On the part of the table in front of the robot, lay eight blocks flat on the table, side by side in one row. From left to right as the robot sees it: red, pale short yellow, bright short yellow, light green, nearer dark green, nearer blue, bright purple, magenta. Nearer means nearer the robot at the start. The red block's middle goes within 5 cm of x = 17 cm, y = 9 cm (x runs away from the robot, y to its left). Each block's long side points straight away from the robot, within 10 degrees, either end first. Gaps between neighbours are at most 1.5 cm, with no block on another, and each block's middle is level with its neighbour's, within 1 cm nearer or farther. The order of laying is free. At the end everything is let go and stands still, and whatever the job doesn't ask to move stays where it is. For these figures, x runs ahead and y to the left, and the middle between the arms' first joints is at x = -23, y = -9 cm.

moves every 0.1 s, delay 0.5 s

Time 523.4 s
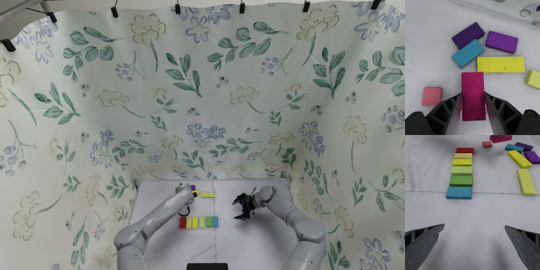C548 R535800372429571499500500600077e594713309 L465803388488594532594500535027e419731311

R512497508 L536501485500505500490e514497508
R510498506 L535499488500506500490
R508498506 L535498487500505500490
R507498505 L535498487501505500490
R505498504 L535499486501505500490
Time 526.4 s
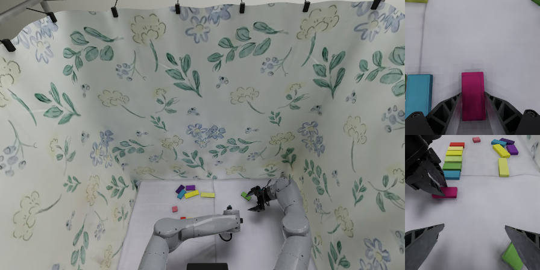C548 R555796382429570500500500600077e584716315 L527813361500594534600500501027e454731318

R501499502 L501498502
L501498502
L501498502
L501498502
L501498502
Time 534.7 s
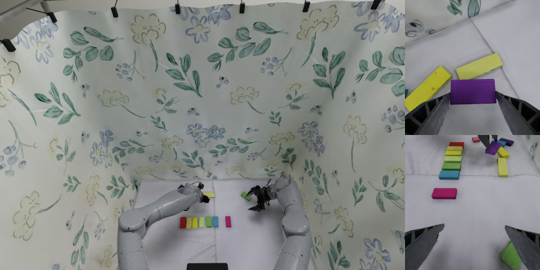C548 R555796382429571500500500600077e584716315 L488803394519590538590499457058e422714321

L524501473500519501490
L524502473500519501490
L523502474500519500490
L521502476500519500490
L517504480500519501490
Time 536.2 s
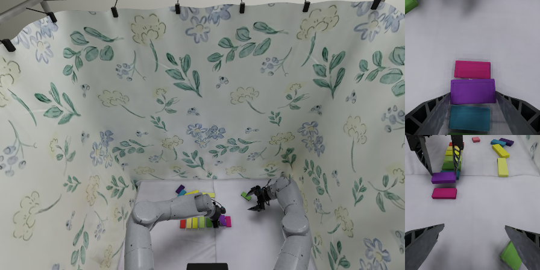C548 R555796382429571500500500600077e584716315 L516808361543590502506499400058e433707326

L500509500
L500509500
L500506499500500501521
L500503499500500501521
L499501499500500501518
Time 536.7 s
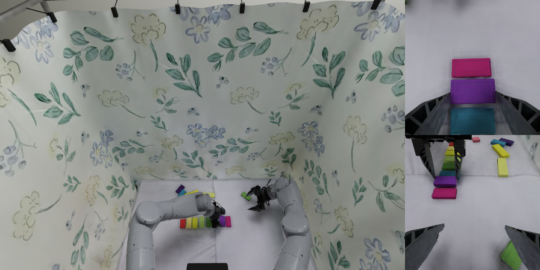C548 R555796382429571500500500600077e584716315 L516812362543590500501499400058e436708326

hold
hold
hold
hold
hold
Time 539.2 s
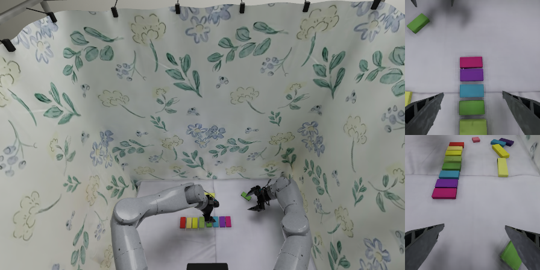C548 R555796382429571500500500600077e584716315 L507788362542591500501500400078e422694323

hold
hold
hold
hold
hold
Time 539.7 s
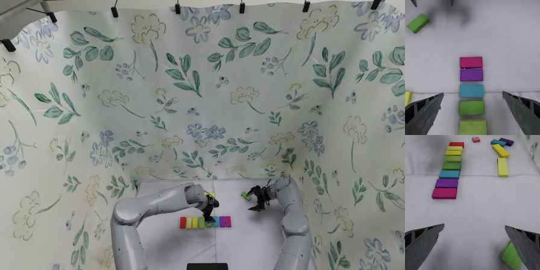C548 R555796382429571500500500600077e584716315 L507788361542591500501500400078e422694323

hold
hold
hold
hold
hold
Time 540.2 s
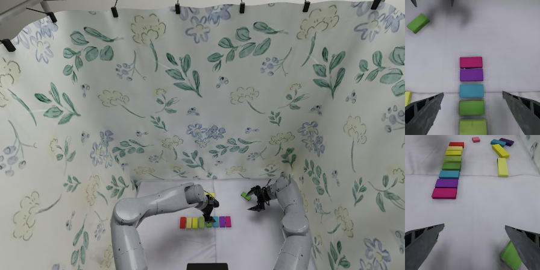C548 R555796382429571500500500600077e584716315 L507788361542591500501500400078e422694323

done
